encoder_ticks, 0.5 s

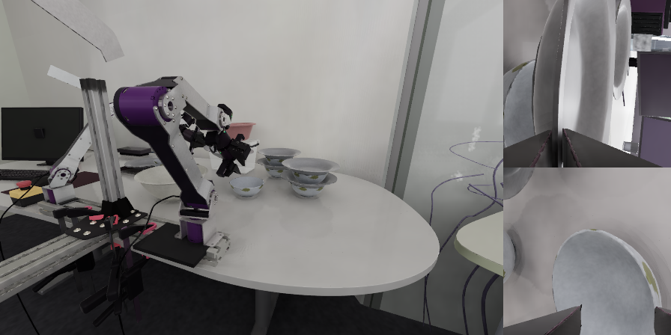R joints 10 54 33 -28 13 106, 271 -285 150, 67 -11 -74, -73 13 -68, 36. L joints -21 128 103 -23 57 -48, 447 -40 188, 5 -92 -40, 4 -40 92, 3. Camera -372 -583 348, 90 36 -27, 37 -93 0
2162,2658,2427,1734,2199,3251,36,1806,3503,3221,1786,2699,1501,3

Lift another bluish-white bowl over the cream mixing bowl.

2226,2813,2462,1750,2184,3275,36,1875,3283,2895,1962,2603,1404,0
